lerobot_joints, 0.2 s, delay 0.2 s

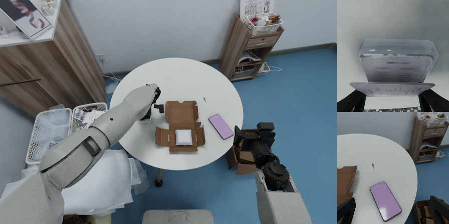R joints 30 -3 -4 125 -4 -26 0, 450 -256 234, 93 -3 -36, -3 -100 0, 89. L joints 41 23 -61 -57 -54 36 81, 640 210 35, 0 35 -94, -100 -4 -1, 62. Torso joints -135. Base. Camera 165 60 834, 52 0 -85, -1 -100 0
{"right_j1.pos": 30.2, "right_j2.pos": -2.7, "right_j3.pos": -3.6, "right_j4.pos": 125.5, "right_j5.pos": -4.0, "right_j6.pos": -26.3, "right_j7.pos": -0.5, "right_grip.pos": 99, "left_j1.pos": 41.4, "left_j2.pos": 22.5, "left_j3.pos": -60.8, "left_j4.pos": -57.5, "left_j5.pos": -54.3, "left_j6.pos": 35.9, "left_j7.pos": 81.1, "left_grip.pos": 69, "t1.pos": -135.0, "forward.pos": 0.0, "left.pos": 0.0, "turn_left.pos": 0.0}

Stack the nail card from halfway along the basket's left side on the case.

{"right_j1.pos": 30.2, "right_j2.pos": -2.7, "right_j3.pos": -3.6, "right_j4.pos": 125.5, "right_j5.pos": -4.0, "right_j6.pos": -26.3, "right_j7.pos": -0.5, "right_grip.pos": 99, "left_j1.pos": 41.4, "left_j2.pos": 22.4, "left_j3.pos": -60.8, "left_j4.pos": -57.1, "left_j5.pos": -54.2, "left_j6.pos": 35.7, "left_j7.pos": 81.1, "left_grip.pos": 86, "t1.pos": -135.0, "forward.pos": 0.0, "left.pos": 0.0, "turn_left.pos": 0.0}
